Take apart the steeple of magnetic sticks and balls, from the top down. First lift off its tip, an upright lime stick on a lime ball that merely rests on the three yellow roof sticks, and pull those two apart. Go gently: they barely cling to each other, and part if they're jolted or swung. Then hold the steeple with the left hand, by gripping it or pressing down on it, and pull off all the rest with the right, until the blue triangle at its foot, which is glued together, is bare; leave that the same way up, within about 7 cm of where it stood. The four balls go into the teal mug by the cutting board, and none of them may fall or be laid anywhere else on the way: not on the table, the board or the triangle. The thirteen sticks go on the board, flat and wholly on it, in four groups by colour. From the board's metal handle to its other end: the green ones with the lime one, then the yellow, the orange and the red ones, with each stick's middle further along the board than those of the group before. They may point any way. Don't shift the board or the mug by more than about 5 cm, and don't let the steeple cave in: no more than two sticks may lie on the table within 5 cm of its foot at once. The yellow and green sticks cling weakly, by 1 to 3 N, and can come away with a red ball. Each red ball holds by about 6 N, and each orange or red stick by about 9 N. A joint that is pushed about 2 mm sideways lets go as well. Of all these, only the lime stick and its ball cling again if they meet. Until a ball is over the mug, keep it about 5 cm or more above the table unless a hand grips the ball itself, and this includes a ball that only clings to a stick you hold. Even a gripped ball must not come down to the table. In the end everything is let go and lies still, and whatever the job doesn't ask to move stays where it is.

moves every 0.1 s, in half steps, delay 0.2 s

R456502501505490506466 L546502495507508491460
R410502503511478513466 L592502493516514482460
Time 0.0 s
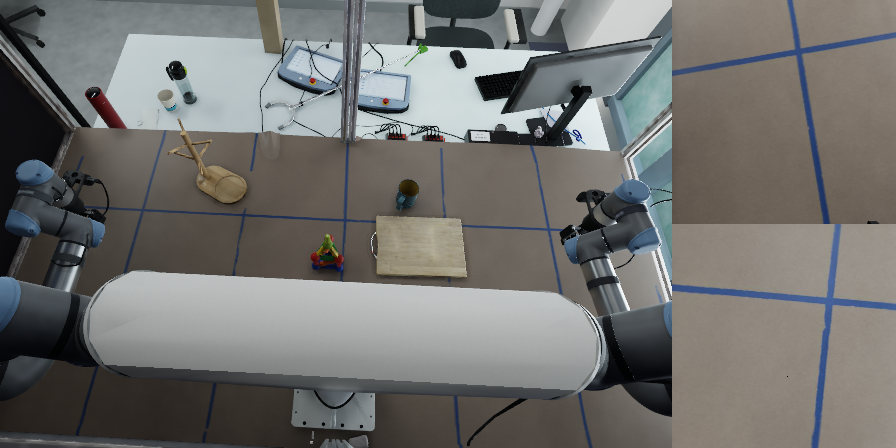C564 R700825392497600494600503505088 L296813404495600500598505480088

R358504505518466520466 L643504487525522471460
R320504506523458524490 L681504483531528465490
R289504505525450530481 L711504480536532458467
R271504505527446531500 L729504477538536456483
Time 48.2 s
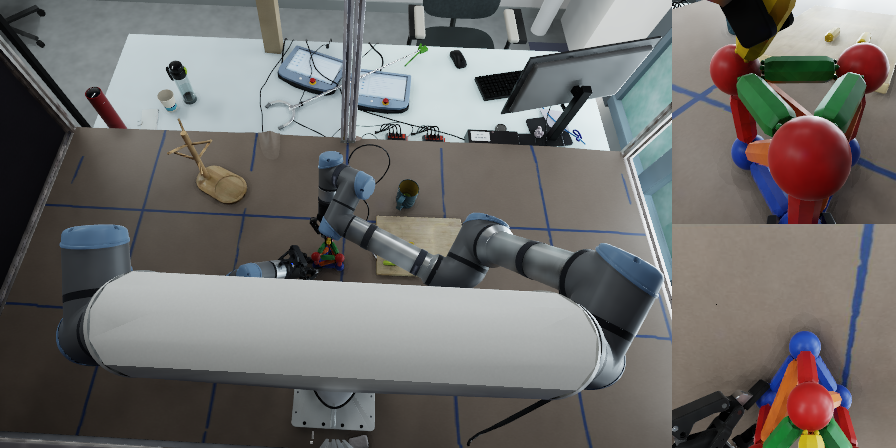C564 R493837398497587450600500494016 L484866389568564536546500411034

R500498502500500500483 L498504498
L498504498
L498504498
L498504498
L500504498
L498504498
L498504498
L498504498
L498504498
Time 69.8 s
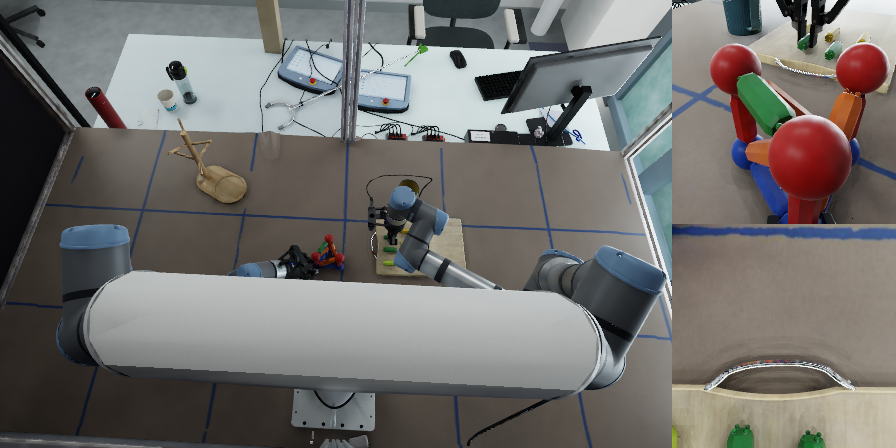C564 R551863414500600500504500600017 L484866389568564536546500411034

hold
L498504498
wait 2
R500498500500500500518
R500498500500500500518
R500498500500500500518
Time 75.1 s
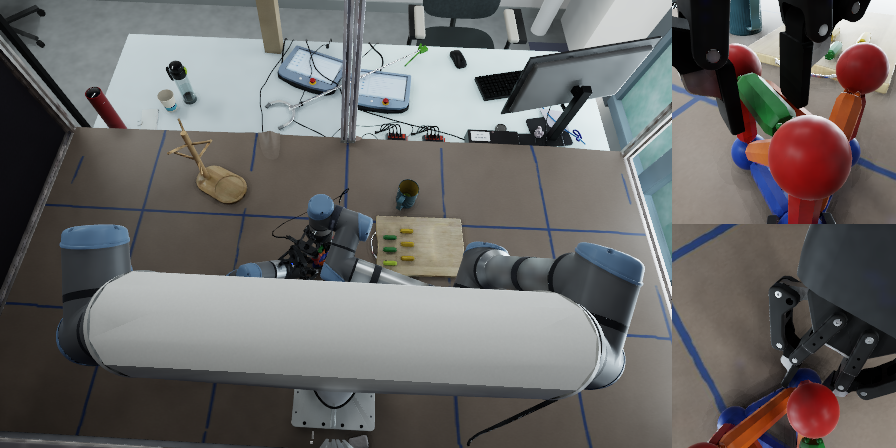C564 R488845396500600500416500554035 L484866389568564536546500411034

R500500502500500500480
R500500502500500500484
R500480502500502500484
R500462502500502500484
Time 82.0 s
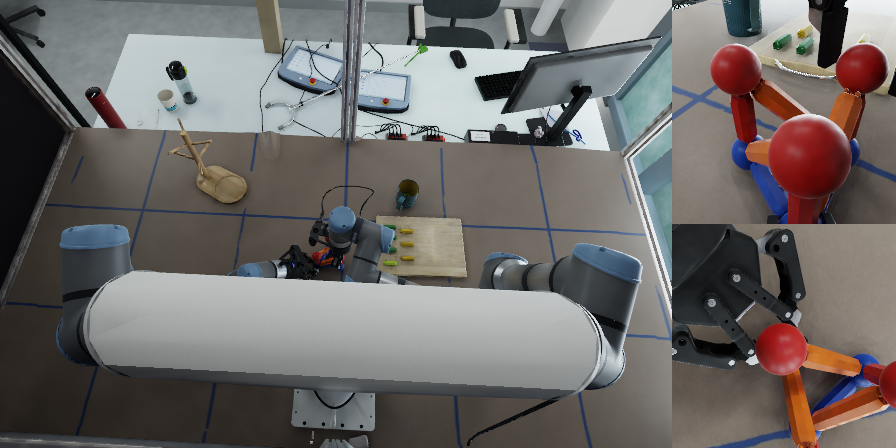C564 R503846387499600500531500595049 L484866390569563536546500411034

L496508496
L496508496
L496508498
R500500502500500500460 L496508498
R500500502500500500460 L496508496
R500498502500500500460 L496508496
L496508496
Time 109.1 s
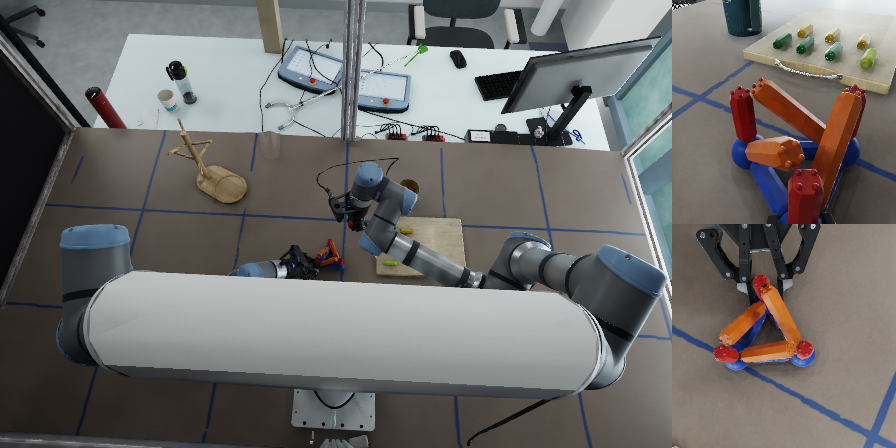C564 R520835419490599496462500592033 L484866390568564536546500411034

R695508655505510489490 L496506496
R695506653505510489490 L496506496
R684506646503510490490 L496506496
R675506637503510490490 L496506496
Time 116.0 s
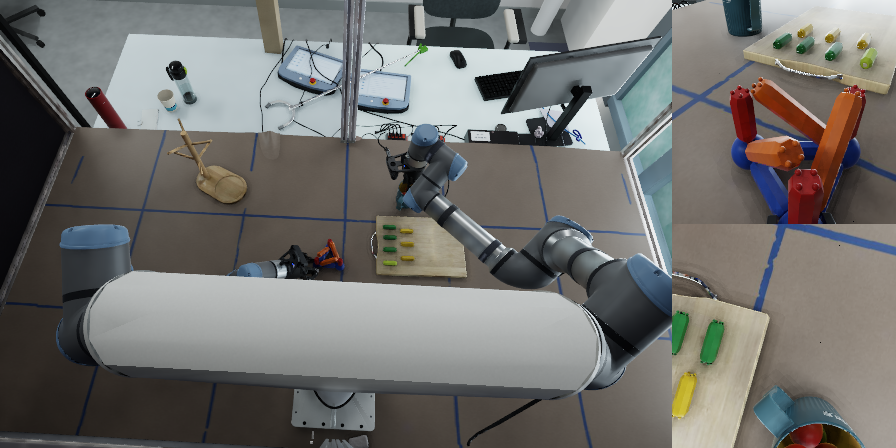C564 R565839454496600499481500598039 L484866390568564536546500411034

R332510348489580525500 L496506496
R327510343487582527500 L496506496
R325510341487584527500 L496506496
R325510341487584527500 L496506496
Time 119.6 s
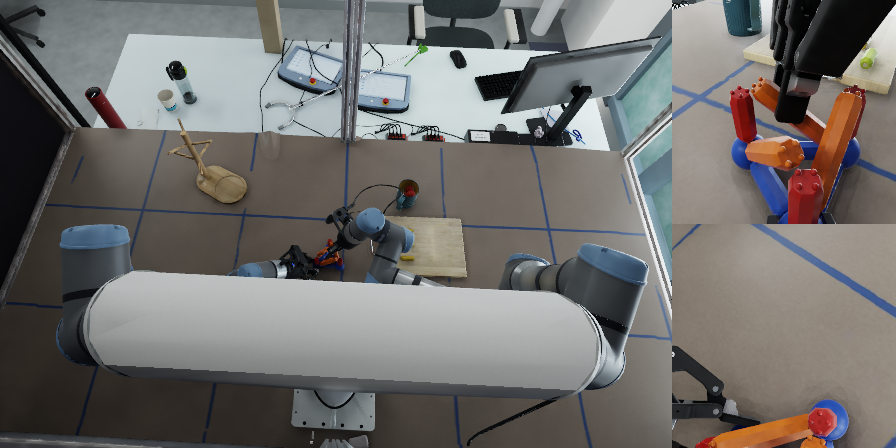C564 R497854399463593507573524564018 L484866390568564536546500411034

R509500505500536500482 L498506498
R511500507500554500490 L496506498
R511500507500568500490 L496506498
R515494509500566500490 L498506496
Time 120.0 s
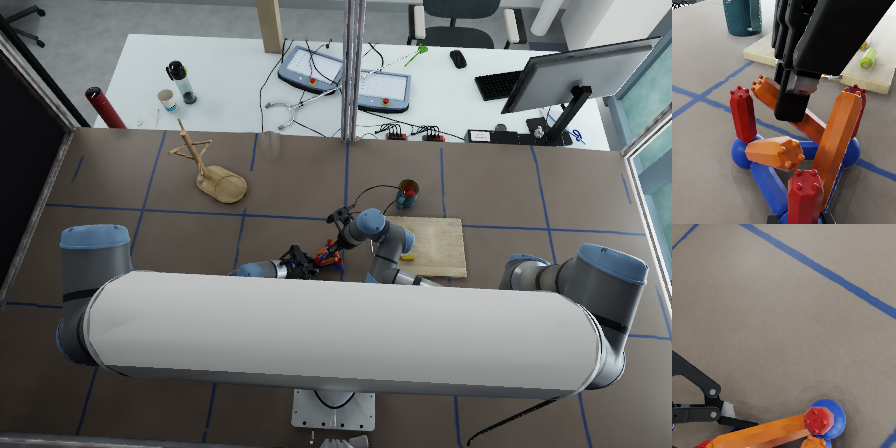C564 R498853399464593509577524559018 L484866390568564536546500411034

R519486510500560500490 L498506496
R526468513500540496490 L498506496
R534456515497520492490 L498506498
R559454508494492483490 L496506498
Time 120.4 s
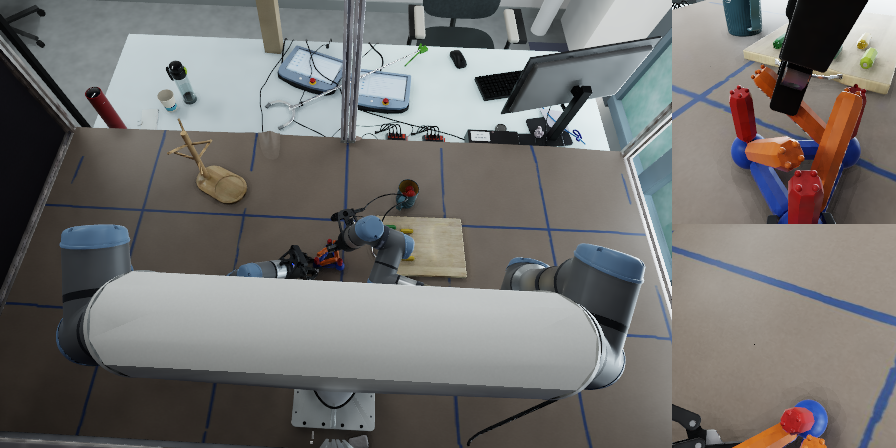C564 R499852400467593518590524537018 L484866390568564536546500411034

R585454507491470473490 L496506498
R626470497486448461490 L498506496
R660486490481432454490 L498506496
R689502483478420446490 L498506496
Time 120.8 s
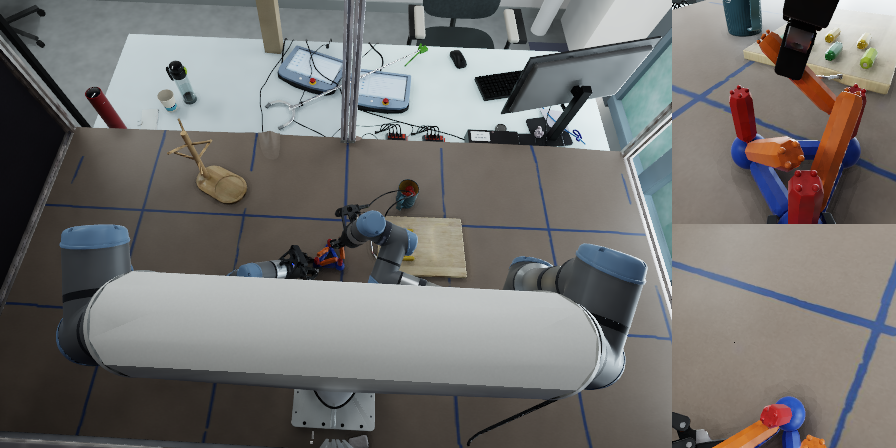C564 R506847401473595517591519536018 L484866390568564536546500411034

R709512481476414442490 L496506496
R721518477474410440490 L498506498
R727520477474408438490 L496506498
R729520477474408438490 L496506498
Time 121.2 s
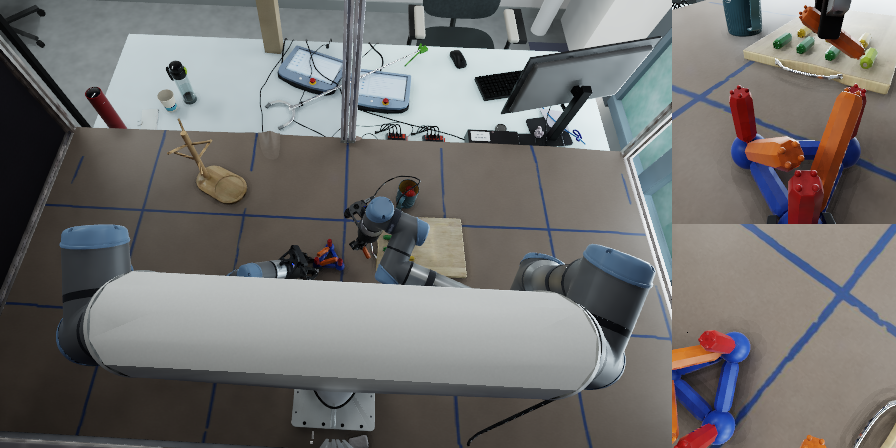C564 R526847399492600503578504562018 L484866390568564536546500411034

R731520476473406436490 L498506496
R727518479474408438490 L496506496
R723518479474410438490 L498506496
R695526482476420446490 L498506496
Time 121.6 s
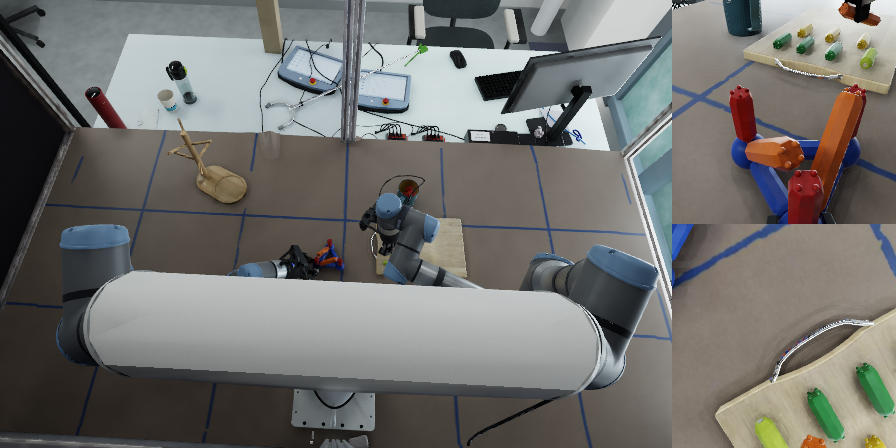C564 R554850396518598495549495587018 L484866390568564536546500411034

R667534483479432454490 L498506498
R621546488484450465490 L498506498
R586554491490466477490 L496506498
R552556495494478484490 L496506496
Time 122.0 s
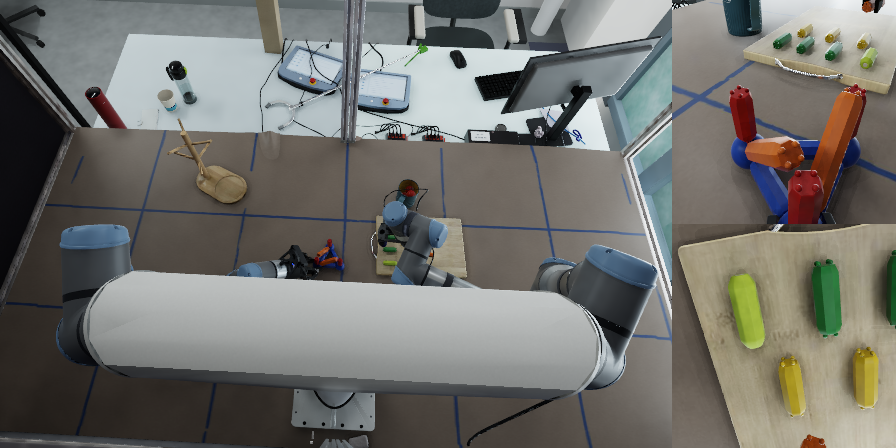C564 R578853394542591496516497599018 L484866390568564536546500411034

R530556497497488492490 L496506496
R516546498498494496490 L498506496
R508536499 L498506496
R504524498 L498506498
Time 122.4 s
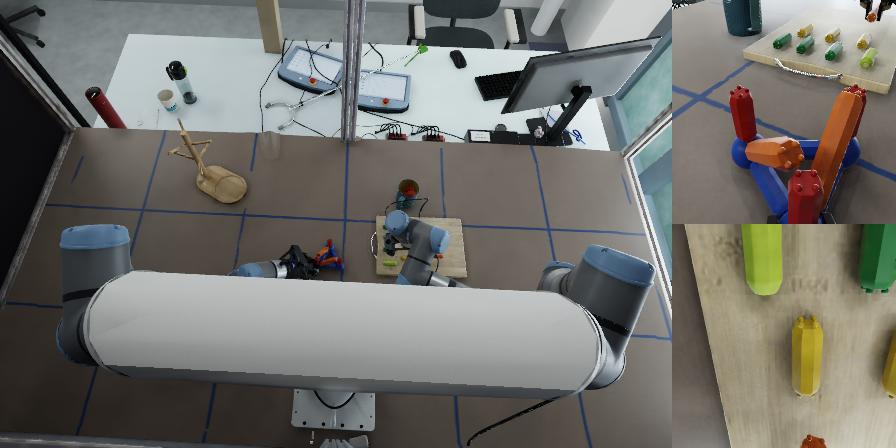C564 R586859394549587498504499600018 L484866390568564536546500411034

R504516498 L498506498
R502510498 L496506498
R502508498 L496506496
R502506498 L496506496
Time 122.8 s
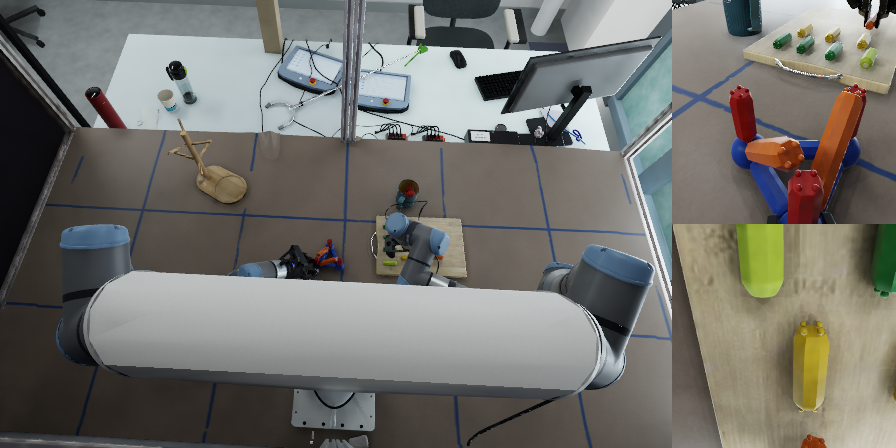C564 R586862394549587498504500600018 L484866390568564536546500411034

R502504498 L498506496
R502504498 L498506496
L498506498
L496506498
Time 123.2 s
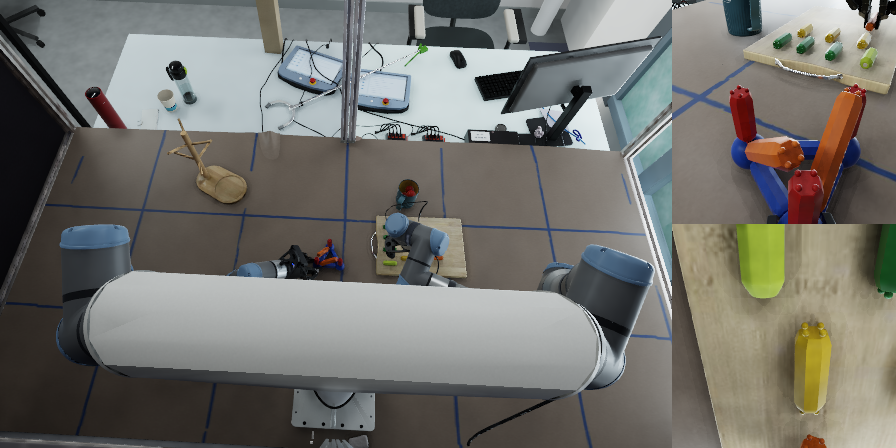C564 R586862394549587498504500600018 L484866390568564536546500411034

L496506498
L496506496
L498506496
L498506496
R500498502500500500518 L498506496
R500498502500500500518 L496506498
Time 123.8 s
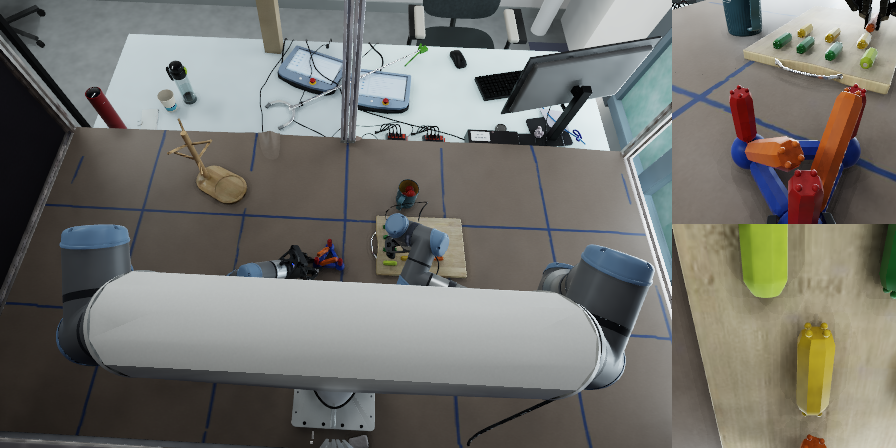C564 R586862393549587498504500600018 L484866390568564536546500411034

R500498502500500500518 L496506498
R500498502500500500518 L496506496
R500498502500500500511 L496506496
L498506496
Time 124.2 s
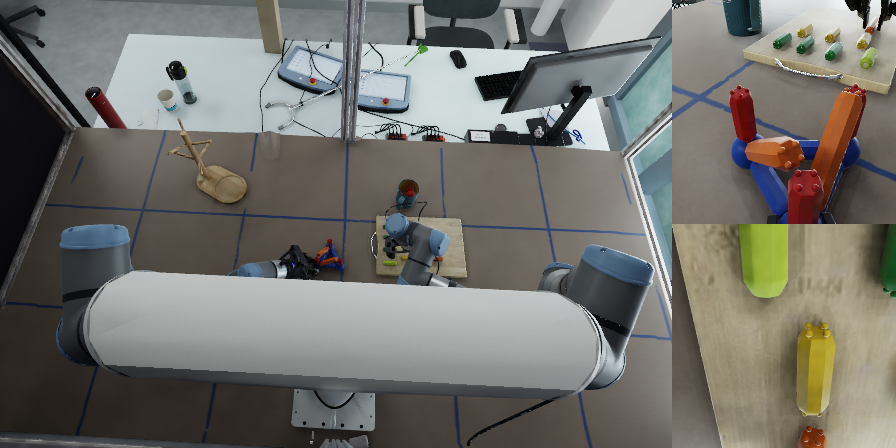C564 R586862393549587498504500600036 L484866390568564536546500411034

L498506498
L498506498
L496506498
L496506496
L496506496
L496506496
R480472498500500502500 L498506496
R459444496501500506500 L498506496
R415434493501500514500 L498506498
R376432491502500520500 L496506498
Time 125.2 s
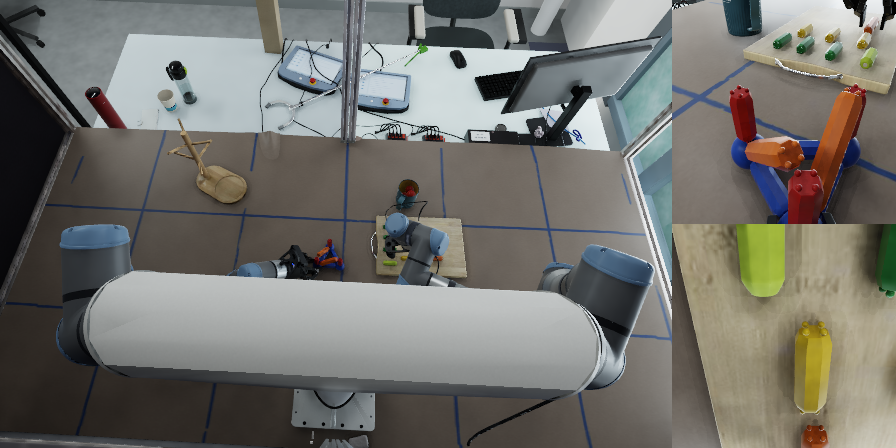C564 R586861394549587498504500600036 L484866390568564536546500411034

R336440487503502528500 L496506498
R305450484501502532500 L496506496
R283456480502502536500 L496506496
R271460481502502538500 L498506496
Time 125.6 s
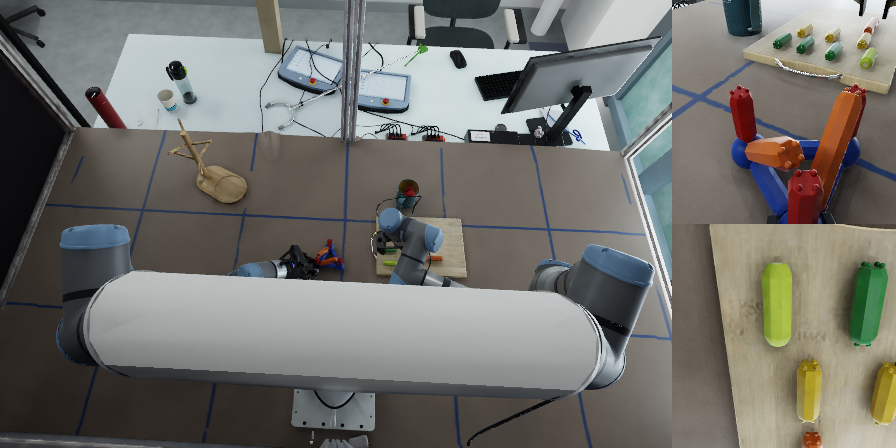C564 R573854393543590499504500600036 L484866390568564536546500411034

R267462480502502540500 L498506496
R265464480502502540500 L498506496
R263464480502502540500 L496506498
R263464478500502540500 L496506498
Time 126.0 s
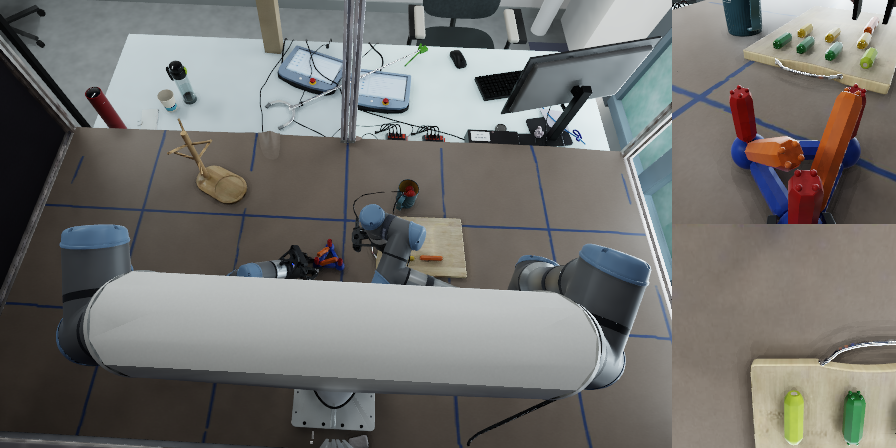C564 R546848391528596499505499600036 L484866390568564536546500411034

R275466479500502538500 L496506498
R287470480500502536500 L498506496
R323490482501502530500 L498506496
R358510484500500524500 L498506496
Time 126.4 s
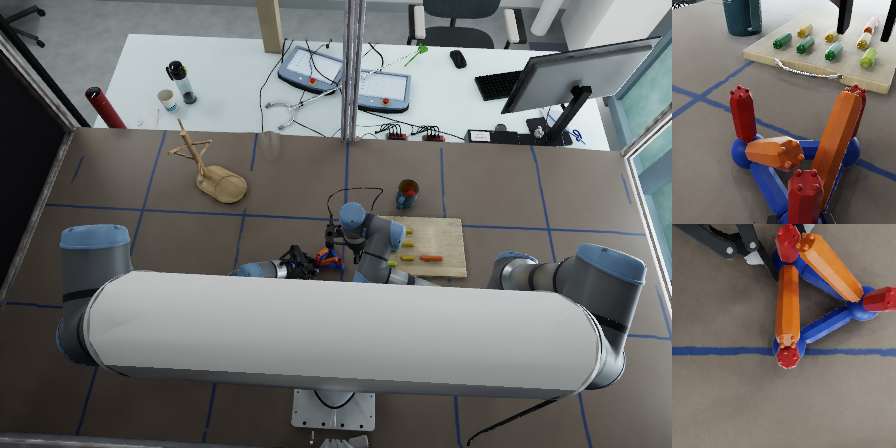C564 R518844390512599500506499600036 L484866390568564536546500411034

R402530488500500516500 L496506496
R437546490501500510500 L496506498
R463550494 L496506498
R479550494 L496506496
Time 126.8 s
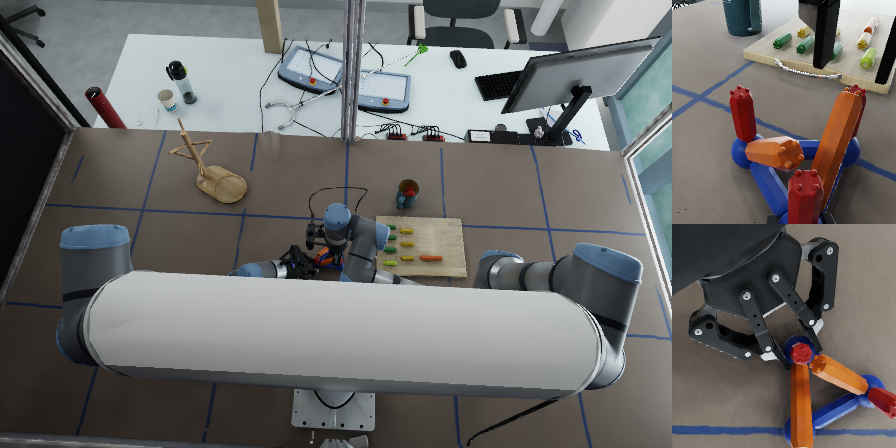C564 R500844388501600500507500600036 L484866390568564536546500411034

R489542495 L498506496
R494532497 L498506496
R498522496 L498506496
R500516496 L498506498
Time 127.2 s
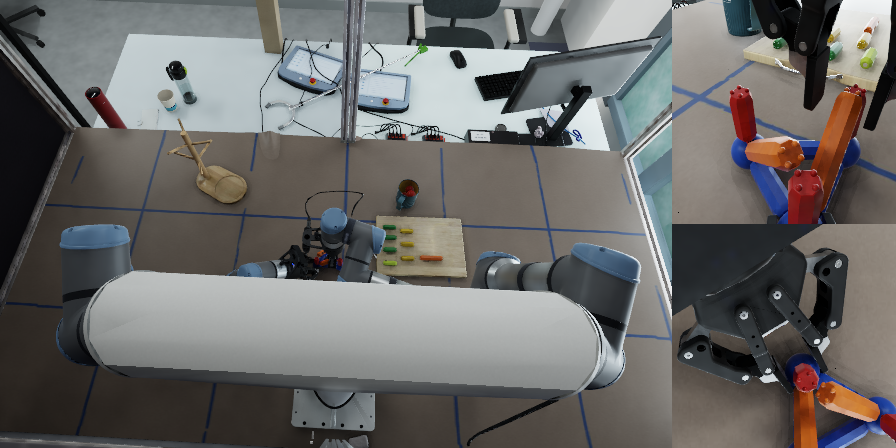C564 R497849388499600501507499600036 L484866390568564536546500411034

R500510496 L498506496
R500508496 L496506498
R500506496 L496506496
R500506496 L496506496
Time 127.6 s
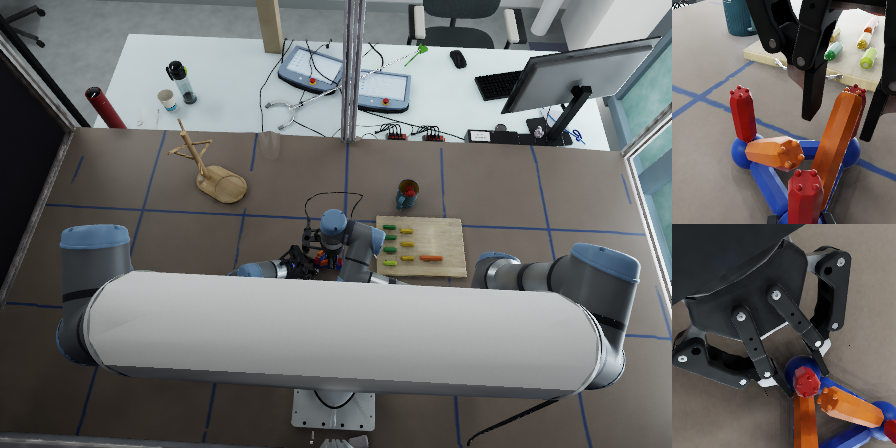C564 R497851388499600501507499600036 L484866390568564536546500411034

R500504496 L498506496
R500504496 L498506498
L498506498
L496506498
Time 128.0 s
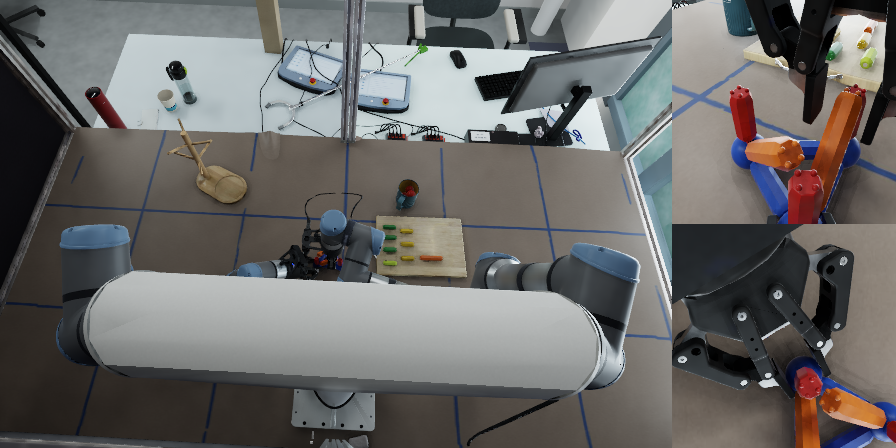C564 R497852388499600501507499600036 L484866390568564536546500411034

L496506496
L496506496
L498506496
R500498502500500500464 L498506496
R500498502500500500464 L496506496
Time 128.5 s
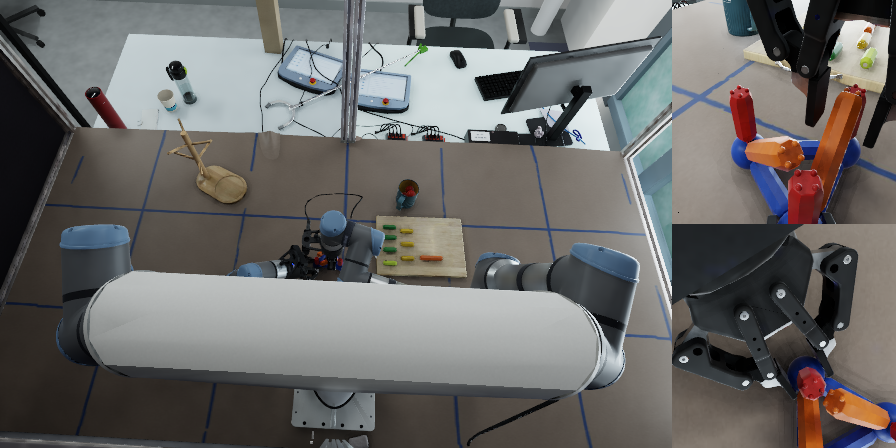C564 R497852387499600501507499600036 L484866390568564536546500411034

R500498502500500500464 L498506498
L496506498
R500498502500500500480 L496506498
R500498502500500500483 L496506496
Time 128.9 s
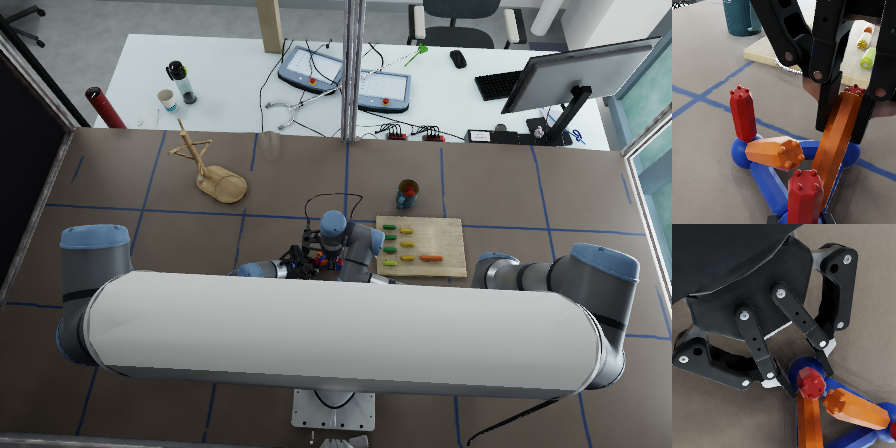C564 R497852387499600501507499600018 L484866390568564536546500411034

R507484513500500500483 L498506496
R513472527500500500483 L498506496
R536458535501500508490 L496506496
R554448541502500516490 L496506498
R594456535501498528490 L496506498
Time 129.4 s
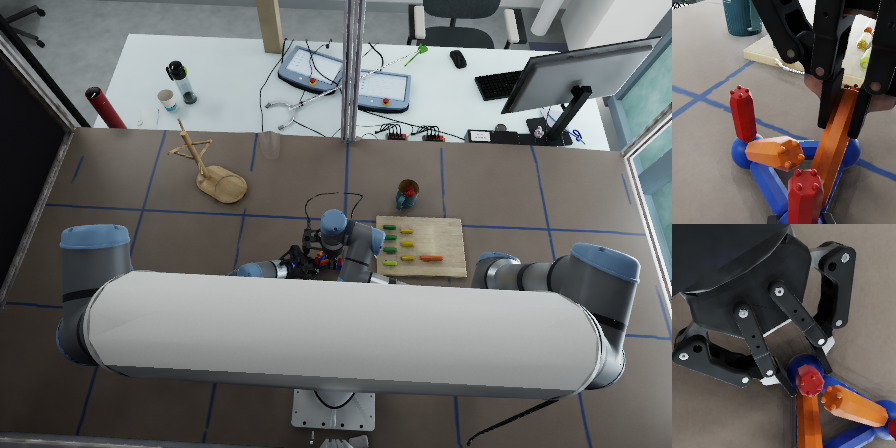C564 R498851388499600500507500600017 L484866390568564536546500411034

R630468533502498536490 L496506498
R668484533502498544490 L498506496
R695498534503498548490 L498506496
R713506534503498552490 L498506496
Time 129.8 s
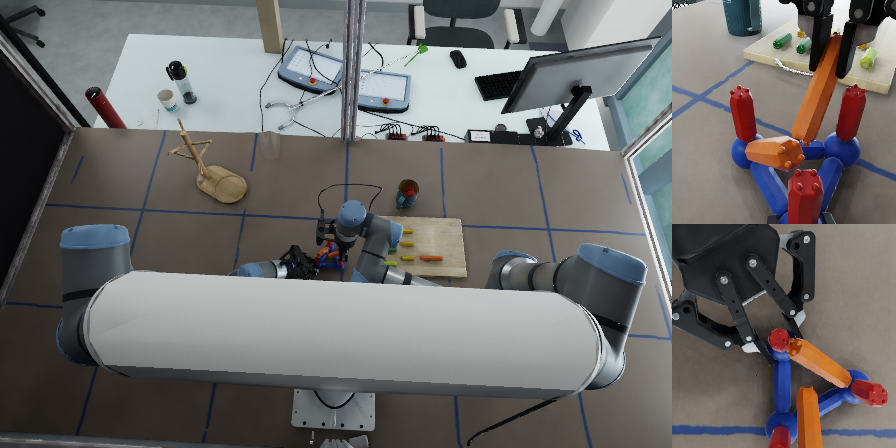C564 R510846394488599501506500600017 L484866390568564536546500411034

R723512533504498554490 L496506496
R727514533504498554490 L496506498
R731514533504498554490 L496506498
R733518532503498552490 L496506498
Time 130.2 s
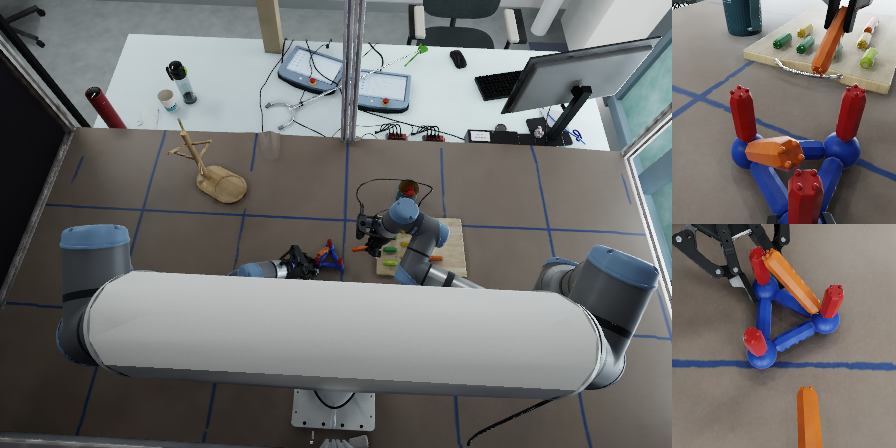C564 R531847398469595502506500600017 L484866390568564536546500411034

R734518530503498552490 L496506496
R732518530503498552490 L498506496
R730518529503496552490 L498506496
R705526523503498546490 L498506496
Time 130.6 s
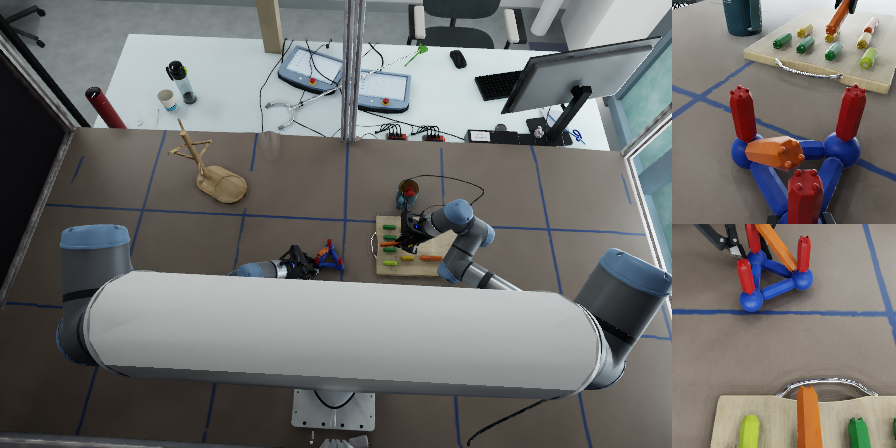C564 R562849403446584503505500600017 L484866390568564536546500411034

R683534519502498540490 L496506498
R638544512501498528490 L496506498
R597552508500498520490 L496506498
R561554504501498512490 L498506496
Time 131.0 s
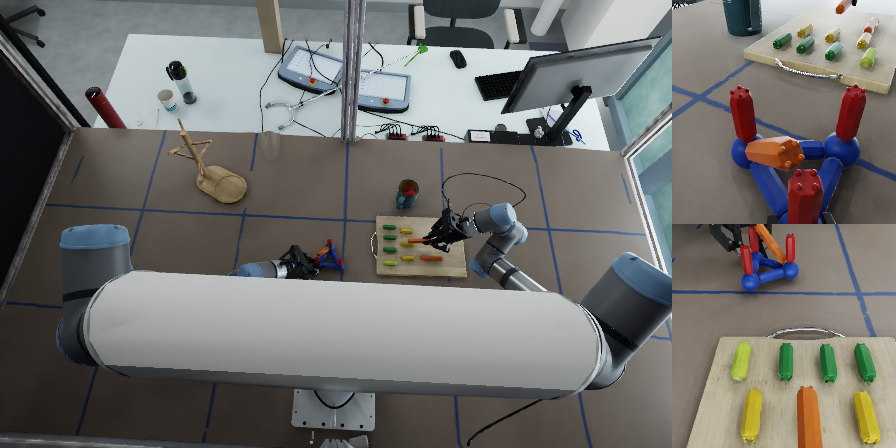C564 R585853407432573503504500600017 L484866390568564536546500411034

R534552503501500508490 L498506496
R516542500 L498506496
R506532499 L496506496
R500522498 L496506498
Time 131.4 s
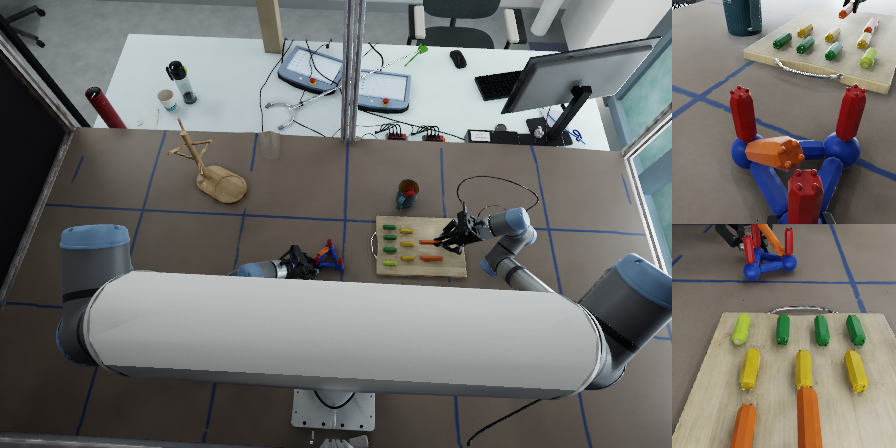C564 R592858407428570503504500600017 L484866390568564536546500411034

R498514498 L496506498
R498508498 L496506496
R498504496 L498506496
R498502496 L498506496
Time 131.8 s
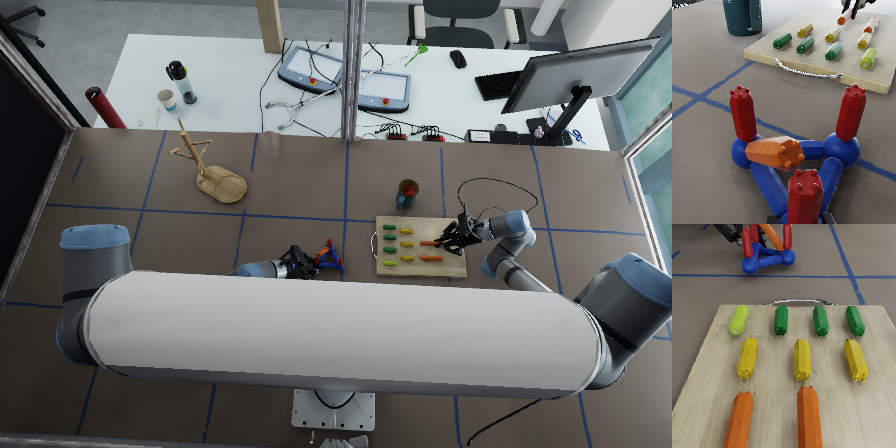C564 R593861407428569503504499600017 L484866390568564536546500411034

R498502496 L498506496
L498506498
L496506498
L496506498
L496506496
L498506496
L498506496
L498506496
R500498502500500500519 L496506498
R500498502500500500519 L496506498
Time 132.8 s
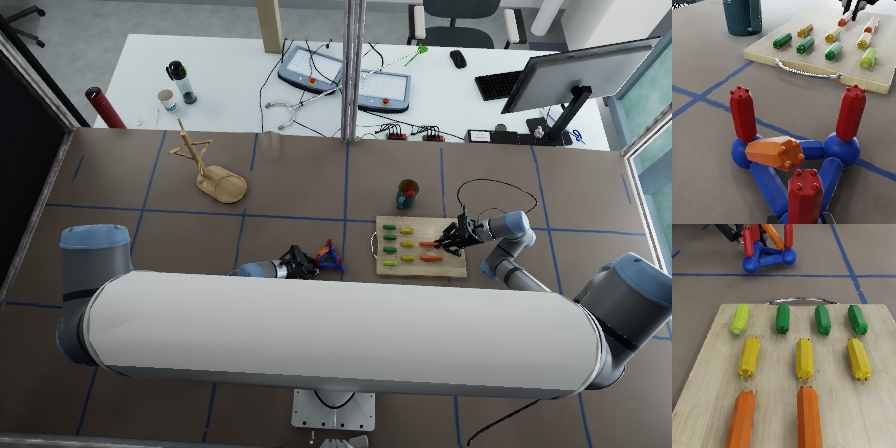C564 R593862407428569503504500600017 L484866390568564536546500411034

R500498502500500500519 L496506498
R500500502500500500519 L496506496
R500498502500500500511 L498506496
L498506496
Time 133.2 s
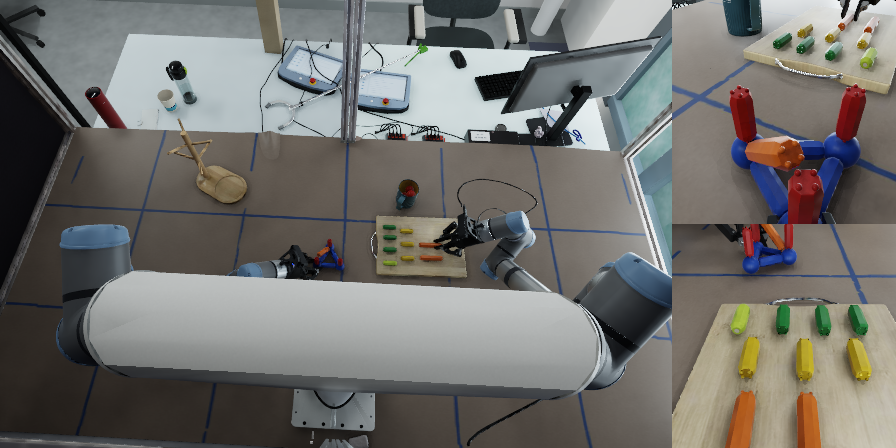C564 R593862407428569503504500600036 L484866390568564536546500411034

L498506496
L496506498
L496506498
L496506498
L496506496
L498506496
R482474498502494498500 L498506496
R461446496503488494500 L496506496
R419436492507476487500 L498506498
R382436490508466483500 L496506498
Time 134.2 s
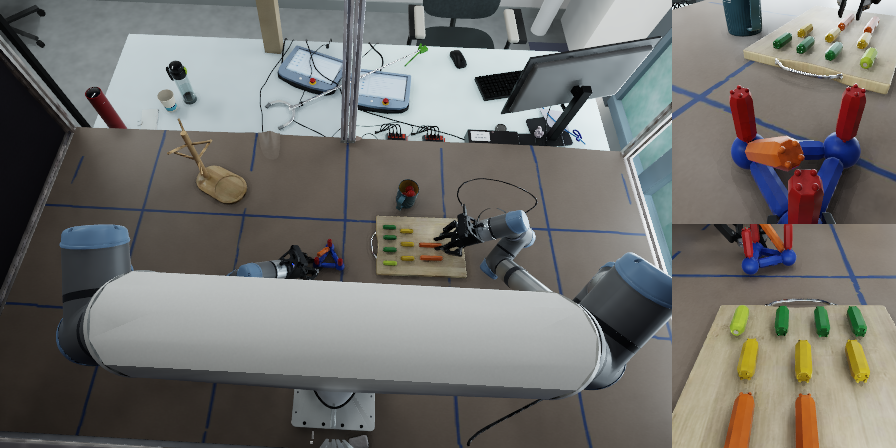C564 R592861407428569503503500600035 L484866390568564536546500411034

R342444486512456477500 L496506498
R313454483513448474500 L498506496
R291460479515442470500 L498506496
R278464476515438470500 L498506496
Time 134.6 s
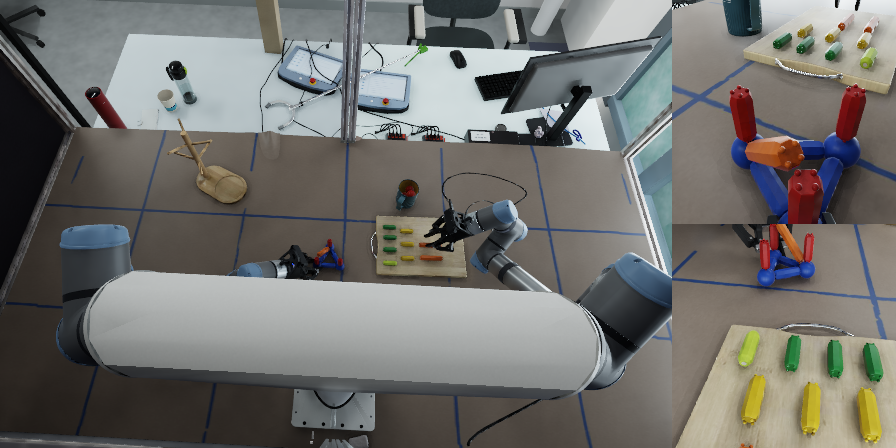C564 R580853407433574497491496600035 L484866390568564536546500411034

R274466475515436468500 L496506496
R272466475515436468500 L496506498
R272466475515436468500 L496506498
R272466475515436468500 L498506498
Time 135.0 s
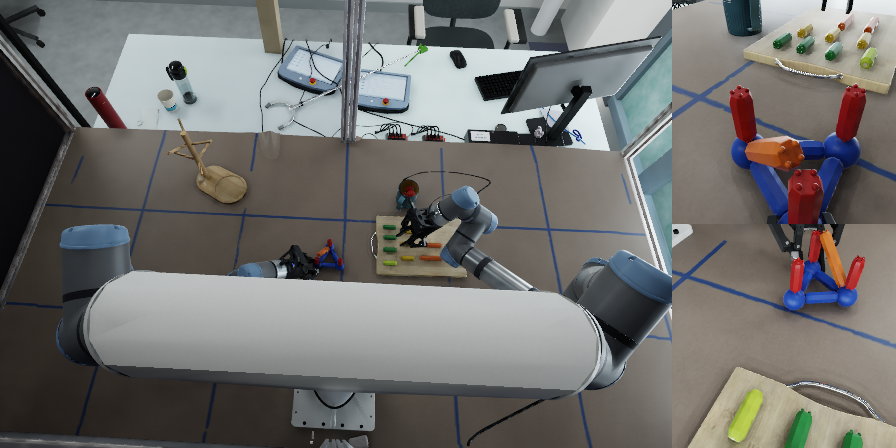C564 R554849405445582487467493594035 L484866390568564536546500411034

R272466475515436468500 L498506496
R272466475517436468500 L498506496
R280468476515436468500 L498506496
R291472477515438468500 L496506496
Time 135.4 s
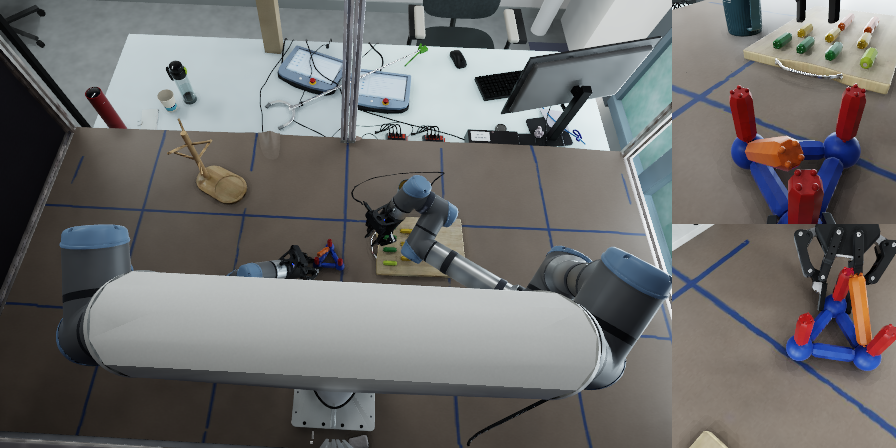C564 R523845403463591479440493580035 L484866390568564536546500411034

R321490476511448473500 L496506498
R349506477510456479500 L496506498
R389530475507470485500 L496506498
R419552476505480489500 L498506496
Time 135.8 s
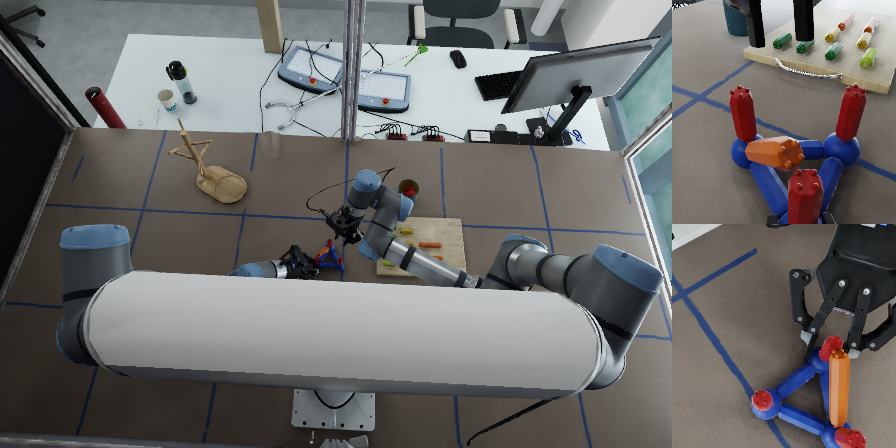C564 R499842401479595478422498563035 L484866390568564536546500411034

R447562477503488494500 L498506496
R466568477502494498500 L498506496
R476562480 L496506496
R484554484 L496506498
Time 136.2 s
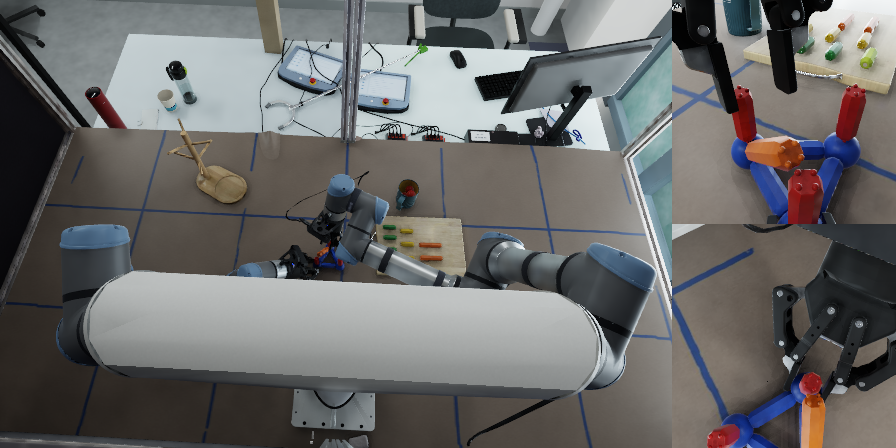C564 R491847399485596479418500557035 L484866390568564536546500411034

R489542487 L496506498
R491532489 L498506498
R493522491 L498506496
R495514492 L498506496
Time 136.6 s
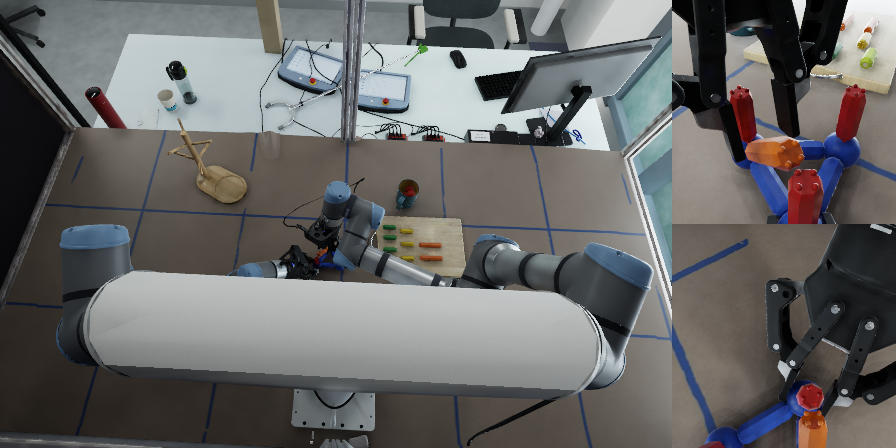C564 R489854398485597479417499556035 L484866390568564536546500411034

R495508494 L496506496
R495504494 L496506496
R498502496 L496506498
L498506498
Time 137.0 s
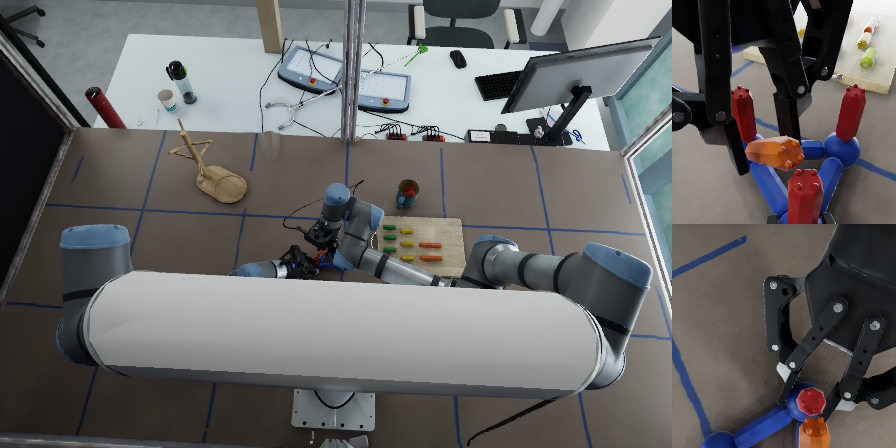C564 R489856397485597479417499556035 L484866390568564536546500411034

L498506498
L498506496
L496506496
L496506496
L496506496
L496506498
L498506498
R500500502500500500464 L498506498
R500500502500500500464 L496506496
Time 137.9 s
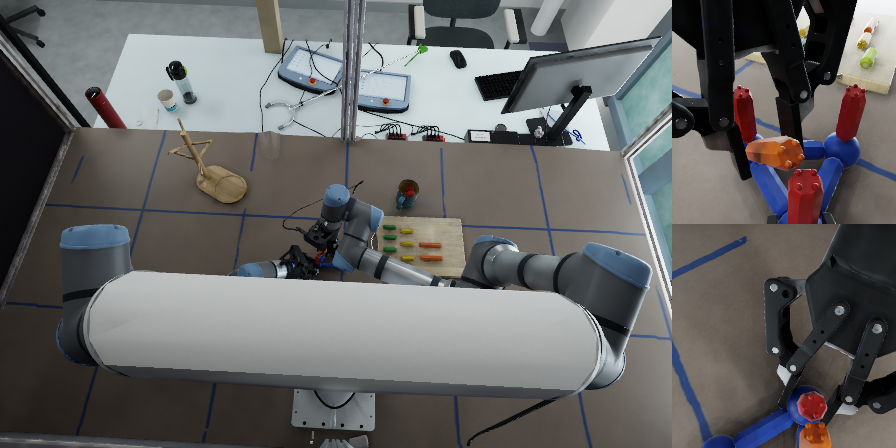C564 R488856396485597479417500556035 L484866390568564536546500411034

R500500502500500500464 L496506496
L496506496
R500500502500500500480 L498506496
R500500502500500500483 L498506496
